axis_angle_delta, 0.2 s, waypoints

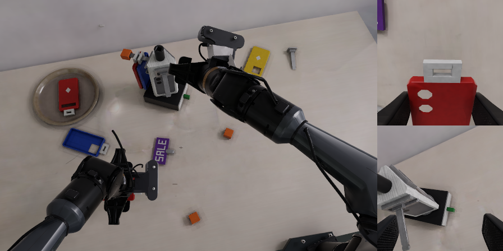R 447 -90 242, 67 4 -74, -28 -91 -30, 79. L 262 145 83, 10 3 -100, -97 23 -9, 59. Camera 116 11 764, 37 -8 -92, -21 -98 0

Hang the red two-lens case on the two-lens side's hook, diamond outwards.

right position: -0.5 -3.1 0.8; rotation: 0.86 0.27 -0.44 12.4; gripper: 8.0
left position: -0.8 -4.3 1.3; rotation: -0.85 -0.37 0.37 14.6; gripper: 1.8
